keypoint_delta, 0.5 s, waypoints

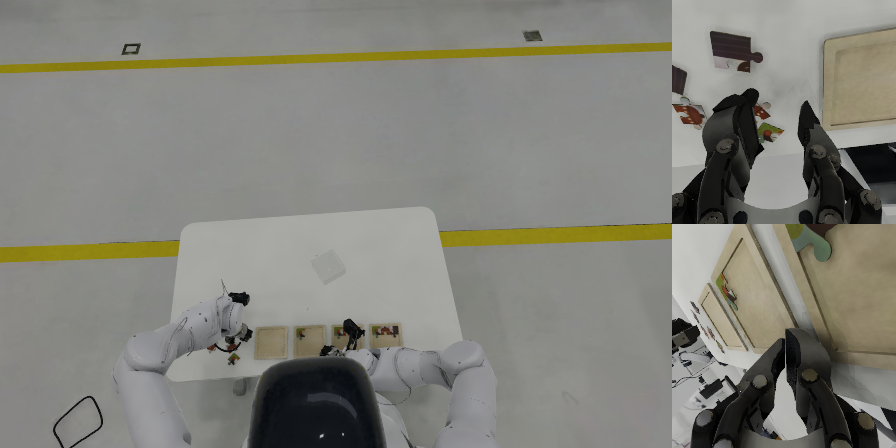R -63 1433 328, -58 73 37, 61 69 -40, 0. L -332 1407 372, -1 100 1, 99 1 -12, 30. Camera 1445, -1 87 50, 100 1 0

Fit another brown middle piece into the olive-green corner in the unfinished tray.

R500500500500500500500500500 L395507484502500493494499502
